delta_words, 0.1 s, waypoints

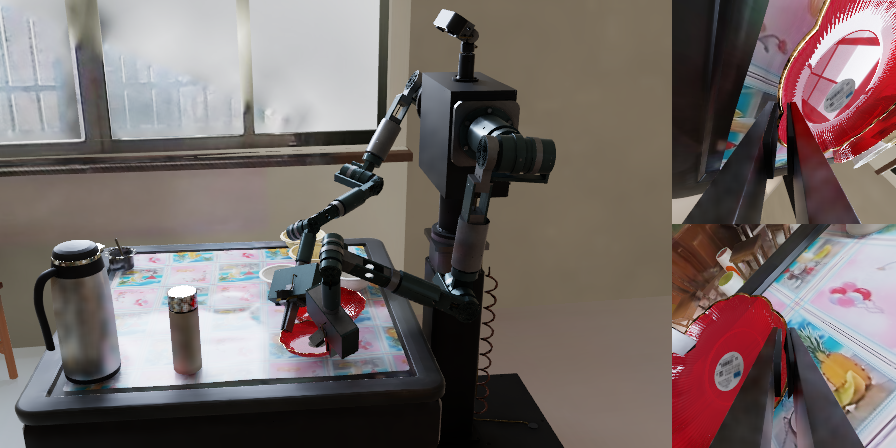R -119 831 1543, -20 66 -73, -75 38 54, 3. L -8 833 1434, 1 90 43, -53 -36 77, 6. Camera 889, 0 34 94, 100 0 0

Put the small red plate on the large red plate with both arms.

R right 9 up 30 away 16 ccw 1 tipleft 1 close 3 L left 3 up 35 away 9 ccw 1 close 6
